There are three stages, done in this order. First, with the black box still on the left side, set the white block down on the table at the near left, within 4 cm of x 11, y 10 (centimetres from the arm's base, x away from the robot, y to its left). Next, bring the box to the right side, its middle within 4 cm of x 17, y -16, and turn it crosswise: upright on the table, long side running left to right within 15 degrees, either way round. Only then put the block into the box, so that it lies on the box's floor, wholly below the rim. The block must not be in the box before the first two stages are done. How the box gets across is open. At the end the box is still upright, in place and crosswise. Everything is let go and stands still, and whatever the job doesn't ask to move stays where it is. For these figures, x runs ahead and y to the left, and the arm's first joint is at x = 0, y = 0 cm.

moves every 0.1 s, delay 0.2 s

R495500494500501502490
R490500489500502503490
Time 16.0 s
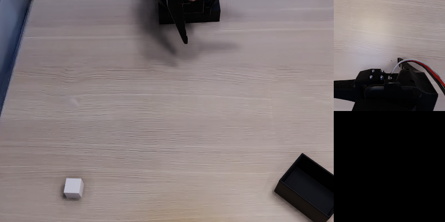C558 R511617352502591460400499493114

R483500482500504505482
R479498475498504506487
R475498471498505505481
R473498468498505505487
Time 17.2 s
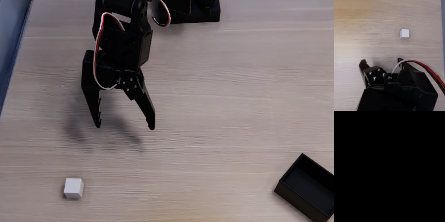C558 R481617314480587455402480505055

R478505477498503501490
R481506481498503501500
R487509488
R491510492
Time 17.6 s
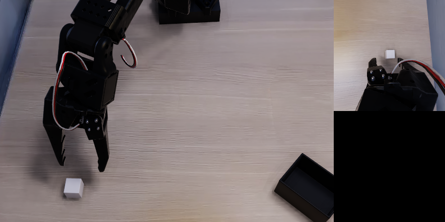C558 R471619301477585453403478509039

R495506497
R497501500
R497500501
R497499500
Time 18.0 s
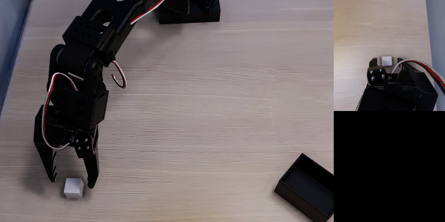C558 R470621299476585453403478509038

R497500501
hold
hold
hold
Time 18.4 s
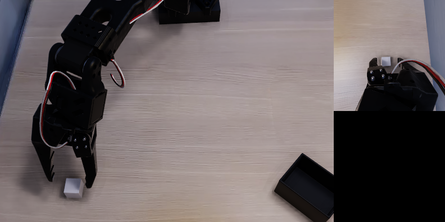C558 R469621299476585453403478510038

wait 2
R502508500
R504516500502500498500
R504516500503500498500
R503512499
R505504496499499500461
R509501496499499499461
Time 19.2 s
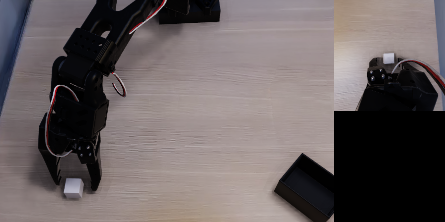C558 R470627300478587457403479509038

R508501498500500499474
R506500497500499499481
R504500498500499500481
R504500498500499500481
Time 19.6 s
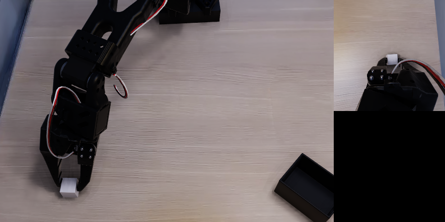C558 R470627300478587456403480510019

R504500497
R504499497
R503500499
R502500500
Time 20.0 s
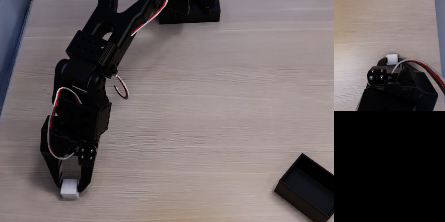C558 R471627300478587456402480509019

hold
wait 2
R503491502
R505481504500499500490
R513480510501497500490
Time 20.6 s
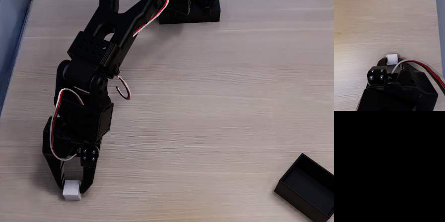C558 R471627300478587456402480509019

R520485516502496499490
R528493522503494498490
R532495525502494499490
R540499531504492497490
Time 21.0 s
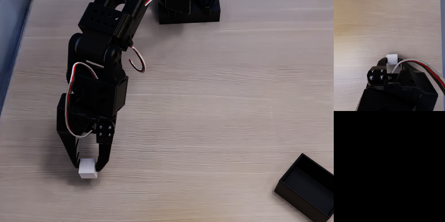C558 R478621305482589458402482504019

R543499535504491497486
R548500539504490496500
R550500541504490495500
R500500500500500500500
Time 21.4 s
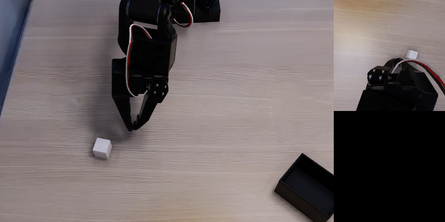C558 R495620319491592462401486491000

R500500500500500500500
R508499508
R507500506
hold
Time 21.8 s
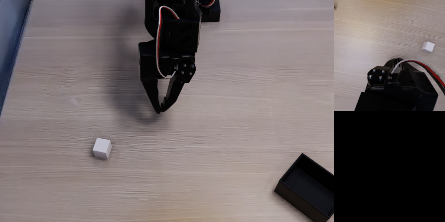C558 R504619325496592462402489485000

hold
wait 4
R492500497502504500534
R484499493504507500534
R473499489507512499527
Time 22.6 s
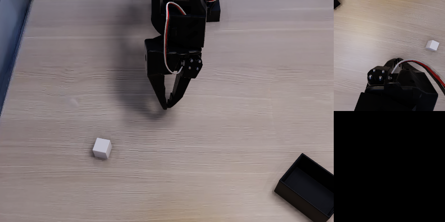C558 R504620326496593464402490485004

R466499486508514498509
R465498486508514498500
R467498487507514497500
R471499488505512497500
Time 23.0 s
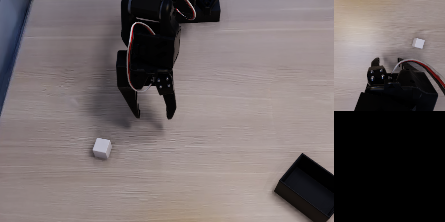C558 R493620322493597476400493500034

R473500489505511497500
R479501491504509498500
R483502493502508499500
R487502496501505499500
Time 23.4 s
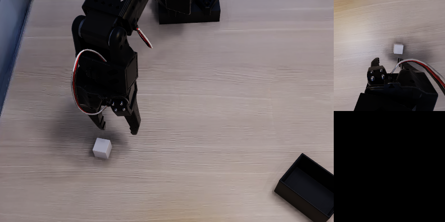C558 R483621317494599487401496515034

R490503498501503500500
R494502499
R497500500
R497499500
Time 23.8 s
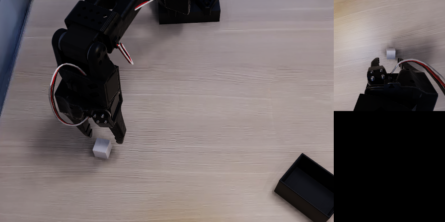C558 R479622315495599490402497521034

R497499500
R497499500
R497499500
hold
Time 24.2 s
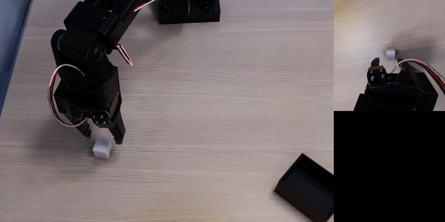C558 R479622315495599490402497521034

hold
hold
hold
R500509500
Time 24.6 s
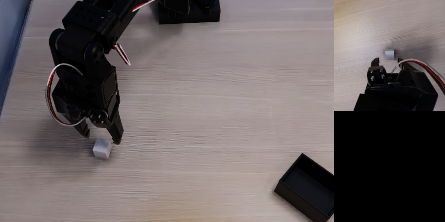C558 R478622315495599490402497522034

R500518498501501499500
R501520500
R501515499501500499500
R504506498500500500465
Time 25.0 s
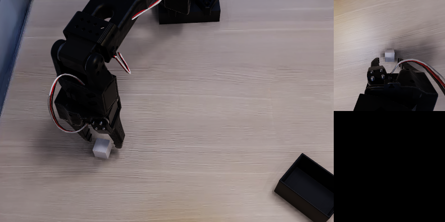C558 R478627315496600492403498522034

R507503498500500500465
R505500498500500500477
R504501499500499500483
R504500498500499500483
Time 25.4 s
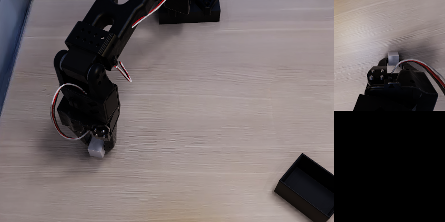C558 R478629315496600493403498524017

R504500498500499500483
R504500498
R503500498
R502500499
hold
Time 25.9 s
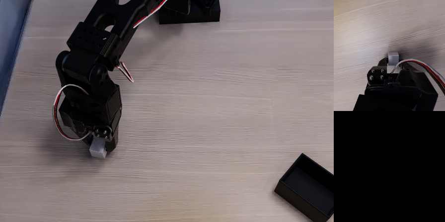C558 R479629315496600493403498524017

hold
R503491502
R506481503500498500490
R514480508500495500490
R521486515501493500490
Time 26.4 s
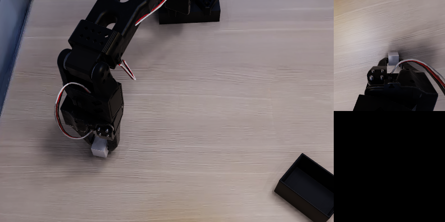C558 R480626315496600492403498523017

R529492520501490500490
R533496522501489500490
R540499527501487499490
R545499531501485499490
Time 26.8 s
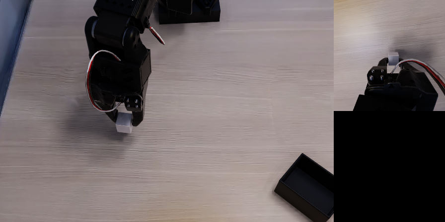C558 R492621323498600494401499511017

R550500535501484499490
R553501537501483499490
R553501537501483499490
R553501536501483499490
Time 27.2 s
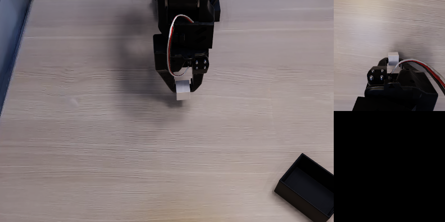C558 R513621338500600495401500487017

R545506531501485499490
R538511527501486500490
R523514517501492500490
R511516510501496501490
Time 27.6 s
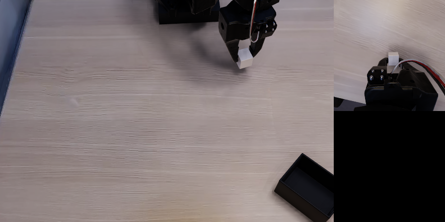C558 R531623350503600496405501467017

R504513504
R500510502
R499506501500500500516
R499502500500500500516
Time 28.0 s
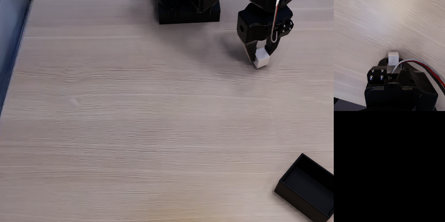C558 R536628353504600496408502462017

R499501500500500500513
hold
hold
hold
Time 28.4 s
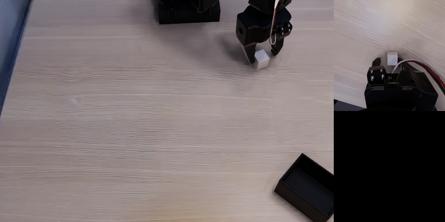C558 R536629353504600496408502462032

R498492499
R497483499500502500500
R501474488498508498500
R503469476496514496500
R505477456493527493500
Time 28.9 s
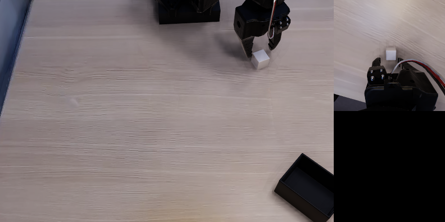C558 R535624353502600498407501465032

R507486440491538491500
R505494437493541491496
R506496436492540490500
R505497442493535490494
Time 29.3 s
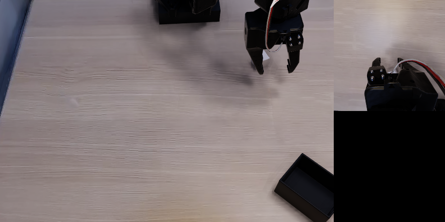C558 R537618335508599488400508505031

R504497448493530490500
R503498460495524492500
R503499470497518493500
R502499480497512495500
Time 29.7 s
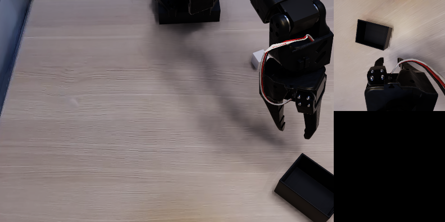C558 R541617312512596474417525549026

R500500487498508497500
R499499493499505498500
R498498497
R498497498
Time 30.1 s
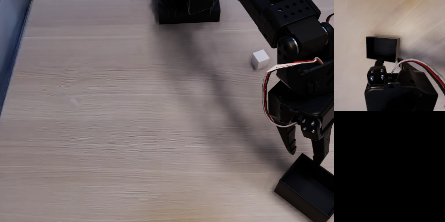C558 R543618305514594469427531561025

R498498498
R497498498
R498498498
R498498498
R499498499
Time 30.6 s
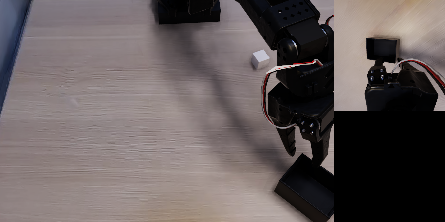C558 R542618305514594469427531562025

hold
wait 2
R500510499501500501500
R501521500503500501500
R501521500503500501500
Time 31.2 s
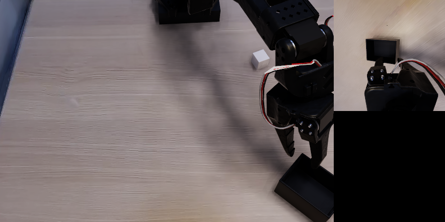C558 R542618305514594469428531562025

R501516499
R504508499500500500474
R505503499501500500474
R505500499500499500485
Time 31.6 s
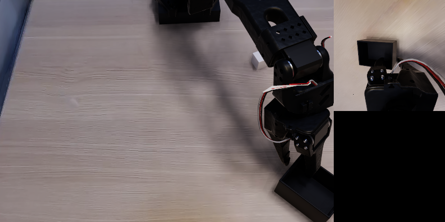C558 R542625305512595472428528564015

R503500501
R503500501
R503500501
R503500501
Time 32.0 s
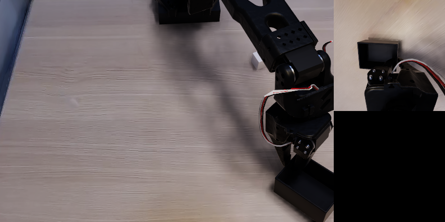C558 R542625304512595473428528564003

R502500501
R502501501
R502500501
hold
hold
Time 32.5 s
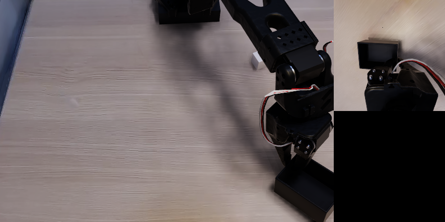C558 R543625304512595473428528564003

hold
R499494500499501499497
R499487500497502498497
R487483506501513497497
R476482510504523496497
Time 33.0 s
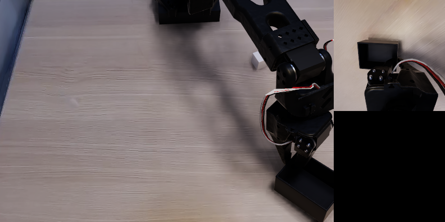C558 R542624305512595473429528564003

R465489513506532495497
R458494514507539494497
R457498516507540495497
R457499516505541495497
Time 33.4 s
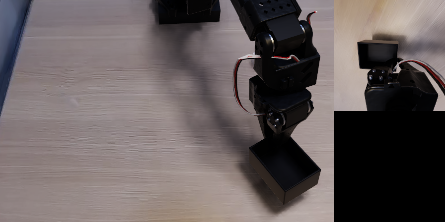C558 R531619311507597477465524590003

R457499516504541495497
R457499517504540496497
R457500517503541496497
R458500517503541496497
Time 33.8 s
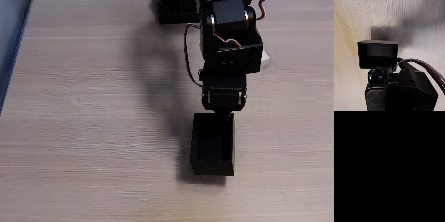C558 R513619317502598482524517596003

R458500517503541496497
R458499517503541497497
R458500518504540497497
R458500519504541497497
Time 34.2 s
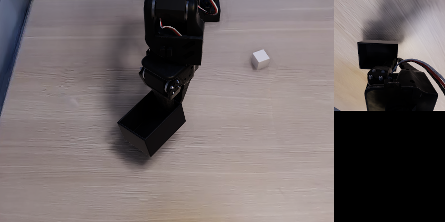C558 R496619324497599486575511565003

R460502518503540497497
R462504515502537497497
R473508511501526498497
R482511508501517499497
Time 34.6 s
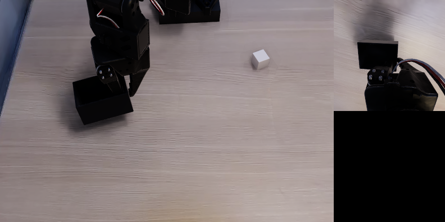C558 R482619330496600492598505521003

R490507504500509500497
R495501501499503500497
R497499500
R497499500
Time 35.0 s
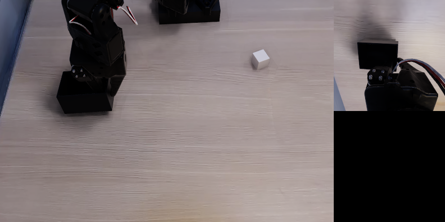C558 R476623333498600497600502501003

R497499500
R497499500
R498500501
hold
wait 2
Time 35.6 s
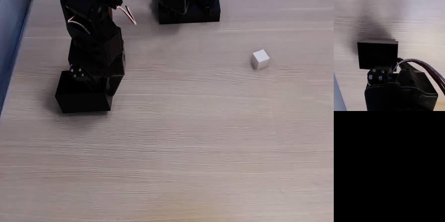C558 R476623333497600496600503500003

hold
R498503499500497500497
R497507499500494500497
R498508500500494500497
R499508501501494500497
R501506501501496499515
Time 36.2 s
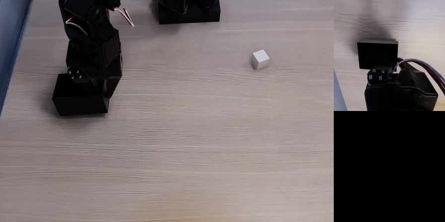C558 R474624332496600494600504503003

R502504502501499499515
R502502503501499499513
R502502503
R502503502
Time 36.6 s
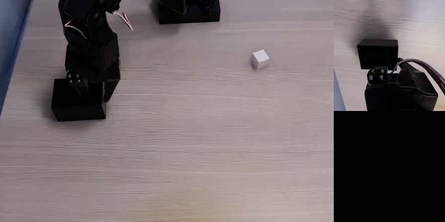C558 R474625332495600493600505507017

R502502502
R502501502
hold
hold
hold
